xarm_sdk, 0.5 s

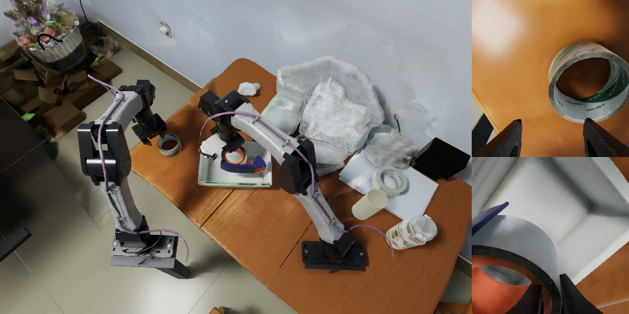R 316 48 144, 5 6 -100, 73 68 7, 11. L 368 319 100, -1 0 -100, 66 -75 0, 45. Camera -165 -4 959, 48 2 -88, 4 -100 0
right.set_servo_cartesian([315.7, 48.3, 144.1, 175.7, -0.8, 133.3])
right.set_gripper_position(105)
left.set_servo_cartesian([368.2, 318.7, 100.0, 180.0, 0.4, 41.2])
left.set_gripper_position(422)

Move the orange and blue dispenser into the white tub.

right.set_servo_cartesian([321.2, 51.5, 112.6, 176.9, -0.3, 129.8])
right.set_gripper_position(0)
left.set_servo_cartesian([376.2, 319.1, 82.3, 179.1, -0.3, 41.2])
left.set_gripper_position(418)
